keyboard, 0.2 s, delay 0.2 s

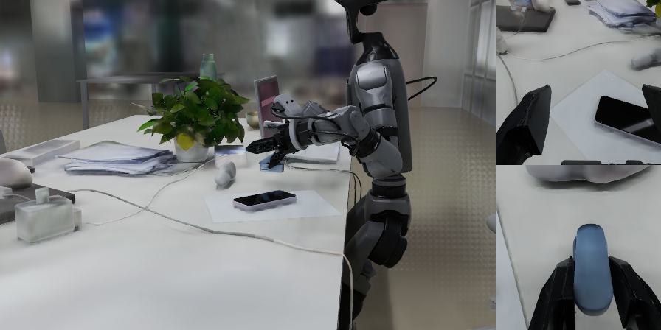R 67 316 1432, -61 79 2, 13 7 99, 28. L 29 203 1121, -79 29 54, 55 -5 83, 80. Camera 373, 0 22 98, 100 0 0

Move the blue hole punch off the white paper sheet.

R> d4 f1 s4 q8 x28
